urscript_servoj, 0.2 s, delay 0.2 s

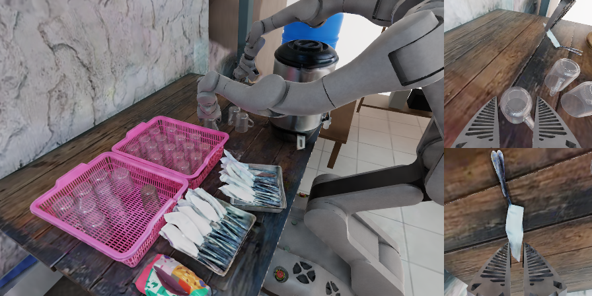R joints 41 -31 -156 -30 -25 41 3, 674 -497 74, 36 -13 -92, 35 94 0, 28. L joints -1 2 49 -48 -7 38 -41, 658 -136 66, 28 -58 -76, -89 -45 1, 81. Camera 150 787 681, 35 -72 -60, -90 -43 0
servoj([0.7157, -0.5454, -2.7146, -0.5254, -0.4327, 0.7152, 0.0533]) # right
rq_move(197) # right
servoj([-0.0094, 0.0289, 0.8468, -0.8300, -0.1190, 0.6643, -0.7086]) # left
rq_move(83) # left

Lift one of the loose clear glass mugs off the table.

servoj([0.8229, -0.5979, -2.7195, -0.6871, -0.4516, 0.6788, 0.1073]) # right
rq_move(47) # right
servoj([-0.0058, 0.0351, 0.8502, -0.8411, -0.1121, 0.6619, -0.7070]) # left
rq_move(124) # left
